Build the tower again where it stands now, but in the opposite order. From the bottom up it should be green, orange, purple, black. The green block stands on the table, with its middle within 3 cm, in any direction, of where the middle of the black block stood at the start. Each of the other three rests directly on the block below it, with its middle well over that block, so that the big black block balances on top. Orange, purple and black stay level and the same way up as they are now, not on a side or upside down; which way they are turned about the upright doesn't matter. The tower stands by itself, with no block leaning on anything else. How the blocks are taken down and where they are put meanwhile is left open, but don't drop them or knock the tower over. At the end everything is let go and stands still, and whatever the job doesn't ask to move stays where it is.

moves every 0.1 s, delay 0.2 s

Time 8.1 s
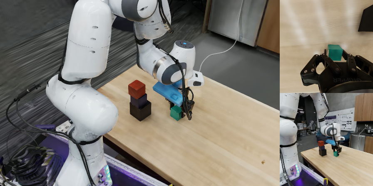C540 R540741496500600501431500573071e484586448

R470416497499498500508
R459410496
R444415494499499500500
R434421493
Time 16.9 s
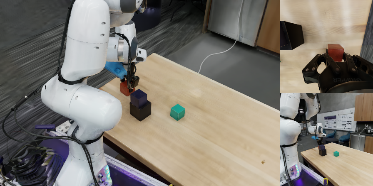C540 R485741537499600500432500573058e474589462

R503449488500500500521
R504428477499500500511
R509420455
R513421435
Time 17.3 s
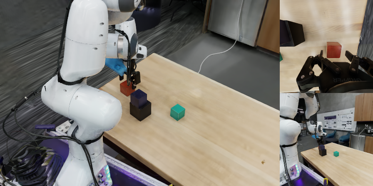C540 R486735538500600501433499574088e472587458

R516438415
R518454402
R518475400
R517490403
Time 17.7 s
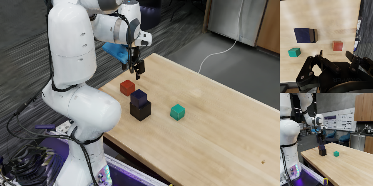C540 R492713523500600500433500574089e460578435

R511502422
R506509439
R501507463
R500504480
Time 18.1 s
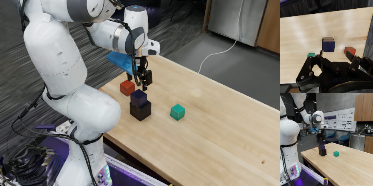C540 R497712502501600499433501574089e452576420

R500500490
R500499494
R500498495
R500498495
